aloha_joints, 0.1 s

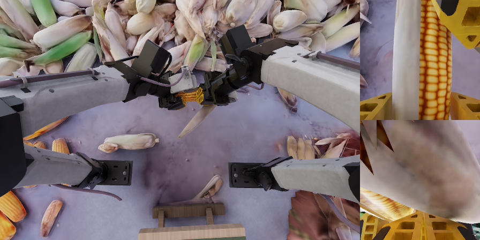R joints 23 94 57 -44 -33 105, 241 -62 173, -10 56 -82, -98 -19 -1, 0. L joints -35 98 50 -14 27 38, 265 -2 142, 10 -61 -79, -99 -17 1, 47. Camera 54 -5 660, 23 2 -97, 2 -100 -1
[-0.605, 1.705, 0.874, -0.243, 0.473, 0.667, 0.50, 0.409, 1.633, 0.989, -0.766, -0.581, 1.840, 0.00]

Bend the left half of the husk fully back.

[-0.605, 1.704, 0.875, -0.235, 0.475, 0.665, 0.03, 0.445, 1.511, 0.871, -0.813, -0.412, 1.882, 0.00]
